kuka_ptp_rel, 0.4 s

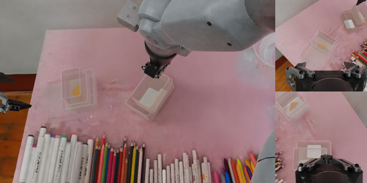R joints 28 73 -105 74 94 -29 -7, 517 -37 97, 12 23 -97, 87 -50 0, 3. L joints -11 -22 76 -91 -65 27 22, 444 283 141, 22 -41 -88, -71 -69 14, 100. Camera 145 -205 871, 37 25 -89, 10 -97 -23

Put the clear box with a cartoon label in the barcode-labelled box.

R: PTP_REL {A1 -0.30, A2 0.56, A3 0.23, A4 -0.66, A5 0.19, A6 -0.12, A7 -0.03}
R: GRIP(0.0)
L: GRIP(99.5)
